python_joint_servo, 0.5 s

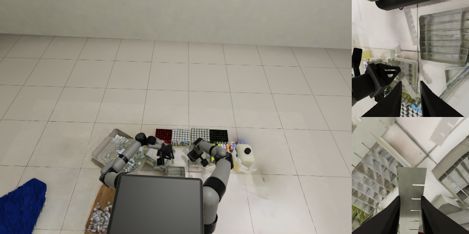R joints -62 20 -93 -60 -110 -45 15, 417 -133 118, -4 12 -99, -70 70 11, 26. L joints -24 38 -33 -101 -28 -65 -71, 362 17 246, -21 -56 -80, 0 82 -57, 23. Camera -159 -18 1471, 57 2 -82, 5 -100 2
right.servo_j([-1.077, 0.348, -1.620, -1.043, -1.919, -0.779, 0.263])
right.gripper.move(0.026)
left.servo_j([-0.419, 0.657, -0.575, -1.757, -0.495, -1.128, -1.246])
left.gripper.move(0.023)

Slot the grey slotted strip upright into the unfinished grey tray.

right.servo_j([-1.054, 0.515, -1.555, -1.201, -1.645, -0.743, 0.274])
right.gripper.move(0.021)
left.gripper.move(0.024)
